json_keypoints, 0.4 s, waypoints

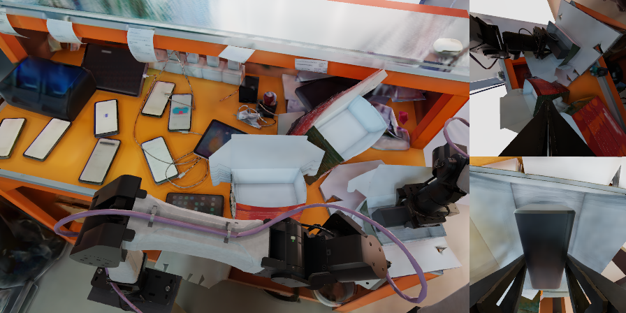R 309 -332 69, 4 8 -100, -94 -35 -7, 53. L 164 -137 246, 70 -48 -53, -43 32 -85, 0. Camera -97 37 812, 54 12 -83, 22 -97 0
{"right": {"points": [304.4, -341.9, 188.1, 343.6, -319.6, 71.0, 275.0, -344.9, 66.2]}, "left": {"points": [80.0, -79.7, 310.0, 159.3, -134.3, 237.6, 167.8, -140.6, 254.6]}}

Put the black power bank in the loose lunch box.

{"right": {"points": [303.6, -341.2, 186.4, 323.2, -325.9, 67.9, 292.8, -337.1, 65.9]}, "left": {"points": [80.2, -79.5, 310.0, 159.5, -133.8, 237.5, 168.1, -140.2, 254.4]}}
